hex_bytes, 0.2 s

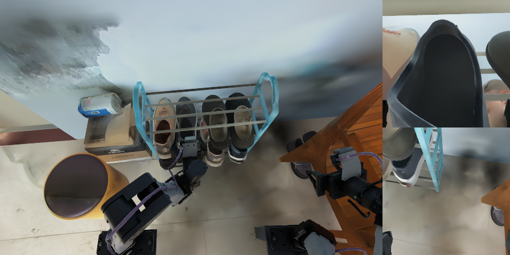R 398 613 134, -18 75 63, 96 0 27, 89. L -28 743 288, -10 18 98, 100 1 10, 89. Camera 1276, -2 91 42, 100 2 0

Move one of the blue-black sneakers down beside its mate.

8008008008008008000007FB8018008057EB800005
